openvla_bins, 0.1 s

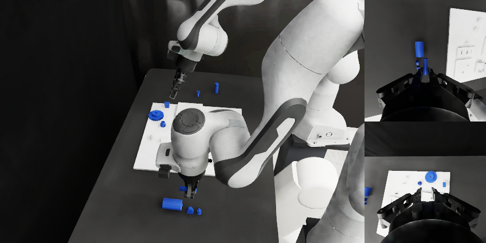R -34 -115 1312, -38 83 41, -1 -45 89, 28. L 30 193 975, 5 59 80, 15 -80 58, 14. Camera 880, 0 -77 -64

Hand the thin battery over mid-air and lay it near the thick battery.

126 126 136 139 127 132 85 129 137 123 116 127 129 0
